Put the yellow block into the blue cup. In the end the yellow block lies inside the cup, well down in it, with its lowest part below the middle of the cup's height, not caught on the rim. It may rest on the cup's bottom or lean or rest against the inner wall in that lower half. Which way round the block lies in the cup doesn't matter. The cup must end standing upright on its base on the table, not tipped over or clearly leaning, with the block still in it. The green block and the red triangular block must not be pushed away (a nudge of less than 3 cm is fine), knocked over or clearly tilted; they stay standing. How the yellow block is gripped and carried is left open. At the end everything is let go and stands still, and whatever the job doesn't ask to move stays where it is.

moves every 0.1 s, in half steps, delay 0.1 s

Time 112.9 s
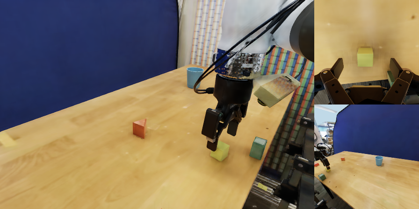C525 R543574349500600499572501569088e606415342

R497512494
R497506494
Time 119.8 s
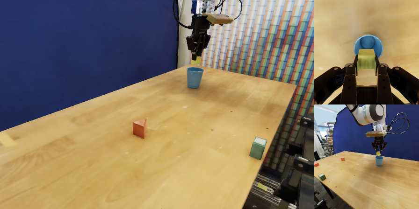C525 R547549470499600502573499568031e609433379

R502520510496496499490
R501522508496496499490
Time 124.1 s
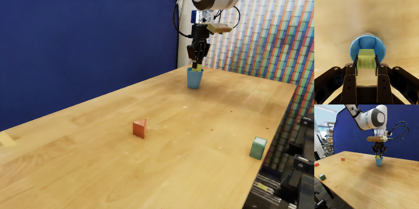C525 R548558469501600498572501569031e607437383

R492534515
R492534515
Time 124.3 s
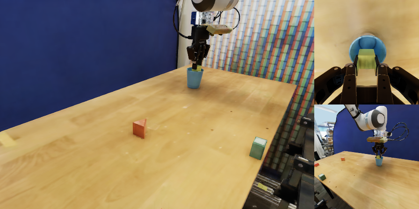C525 R548559469501600498572501569031e607438383

R492530515
R492530515
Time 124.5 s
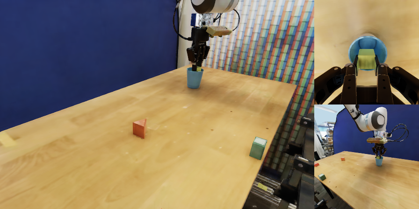C525 R548561469501600498572501569031e607438383

R493530517
R493532517
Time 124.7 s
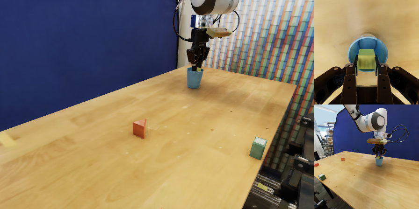C525 R548562469501600498572501569031e607439384

R493534517
R493536517
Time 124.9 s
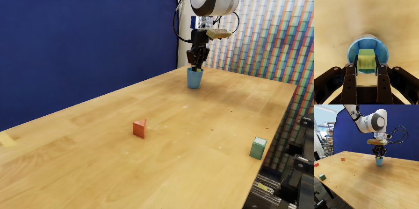C525 R548563469501600498572501569031e607439384

R493532517
R493524517
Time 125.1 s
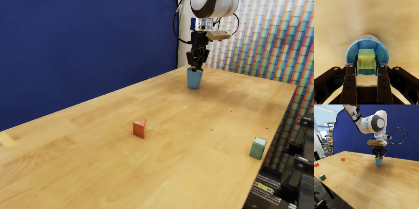C525 R548565469501600498572501569031e606440384

R493518517
R493514517
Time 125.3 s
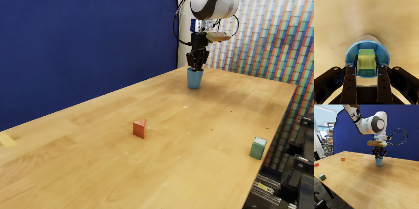C525 R548566469500600498572501569031e606440385

R493514517
R493514517504500501514
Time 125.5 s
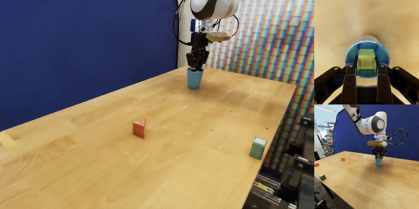C525 R548566469500600498572501569031e606441385

R493514517
R494510513502500500505
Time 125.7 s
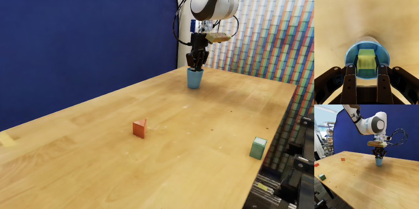C525 R548566470500600499572501569034e606441385

R496506511
R497506507
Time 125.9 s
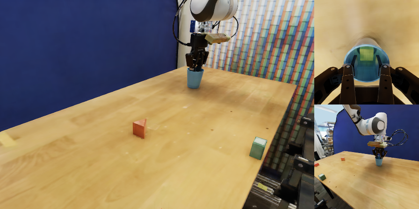C525 R548567471500600499572501569037e606442385

R499504504
hold
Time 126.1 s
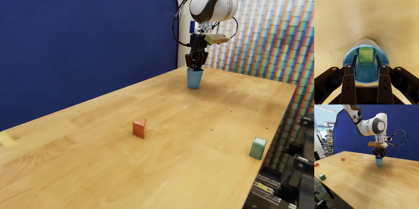C525 R547568471499600499572501569035e606443386

R500496500
R502494498
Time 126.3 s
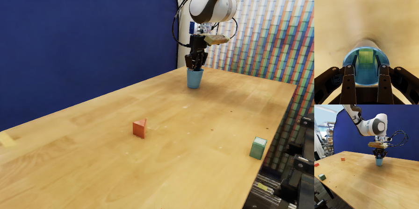C525 R547568471499600500572501569035e606443386

R502496498
R503496495
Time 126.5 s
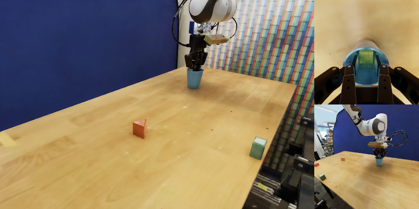C525 R547568472500600500572500569035e605443386

R503496495
R503496495
R503496495
R503496495
R503496495
R503496495
R503496495
R504496497
R504498497
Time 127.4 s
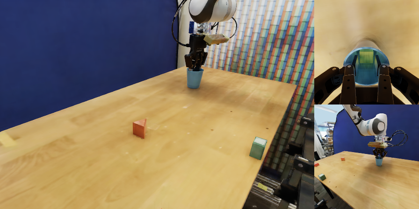C525 R547568471500600500572500569035e605443386

R504498497
hold
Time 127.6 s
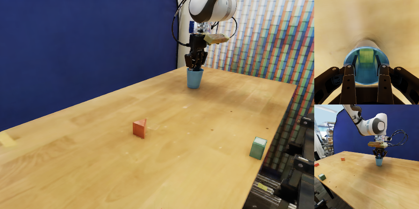C525 R547567471500600500572500569035e605443386

hold
hold
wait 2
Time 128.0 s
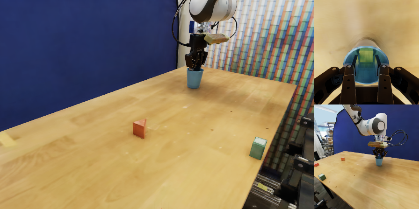C525 R547567471500600499572500569035e605443386

R500470500
R500442500
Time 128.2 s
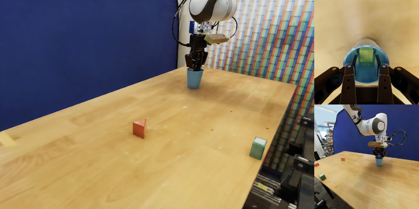C525 R547567471500600499572500569035e605442386

R500414500
R500400498
